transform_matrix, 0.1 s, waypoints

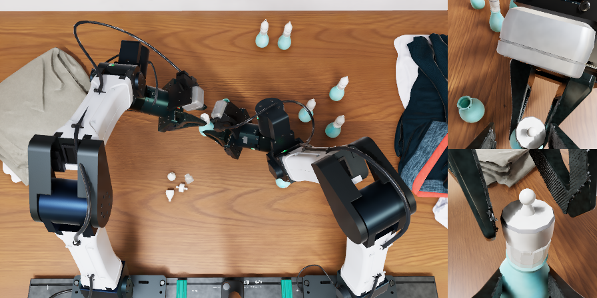R 365 60 86, 33 87 -36, 93 -36 -2, 26. L 373 74 141, -1 -83 -56, -100 0 1, 38. Camera 24 30 908, 33 -1 -94, 0 -100 1
right matrix: 0.149 0.933 0.329 0.365 0.329 -0.360 0.873 0.060 0.932 -0.022 -0.361 0.086; gripper: 0.026
left matrix: 0.011 -1.000 -0.008 0.373 -0.556 0.001 -0.831 0.074 0.831 0.014 -0.556 0.141; gripper: 0.038

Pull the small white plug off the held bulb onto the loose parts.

right matrix: 0.145 0.932 0.333 0.366 0.328 -0.363 0.872 0.059 0.933 -0.017 -0.358 0.086; gripper: 0.017
left matrix: 0.011 -1.000 -0.019 0.369 -0.547 0.010 -0.837 0.068 0.837 0.019 -0.547 0.147
